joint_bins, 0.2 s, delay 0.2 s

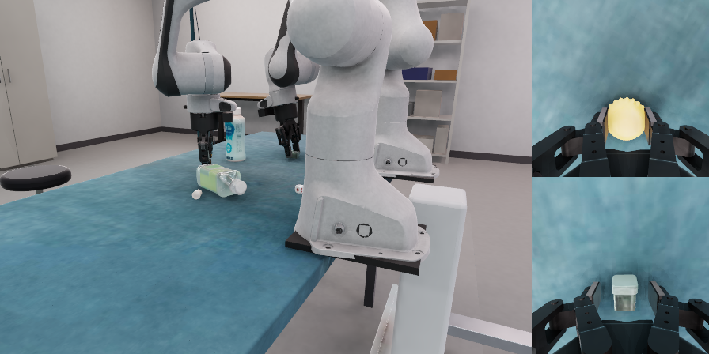R joints 38 6 -42 -164 10 156 -54, 296 -287 24, -21 2 -98, -8 -100 0, 50. L joints -4 24 -22 -136 23 157 61, 436 9 20, 0 0 -100, -48 88 0, 34. Camera -152 842 276, 42 -87 -27, -90 -44 0

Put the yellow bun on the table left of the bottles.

128 128 128 128 128 128 128 137 128 128 128 128 128 128 128 22
